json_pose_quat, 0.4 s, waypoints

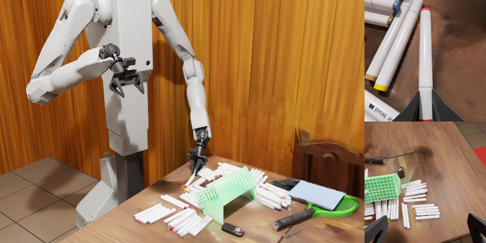R 439 -212 522, 78 1 -63, 0 -100 -2, 89. L 391 156 17, 38 -60 -71, -85 -52 -1, 13. Base. Head 8 66. Camera 1684 -937 920, -74 58 -34, 62 79 0
{"right": {"position": [0.439, -0.212, 0.522], "rotation": [0.008, -0.902, 0.005, -0.431], "gripper": 0.089}, "left": {"position": [0.391, 0.156, 0.017], "rotation": [0.181, 0.804, -0.455, 0.337], "gripper": 0.013}, "base": [0.000, 0.000, 0.000], "head": [0.143, 1.158]}

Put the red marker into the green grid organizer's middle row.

{"right": {"rotation": [0.007, -0.902, 0.006, -0.431]}, "left": {"position": [0.372, 0.169, 0.051], "rotation": [0.189, 0.834, -0.407, 0.323], "gripper": 0.000}}
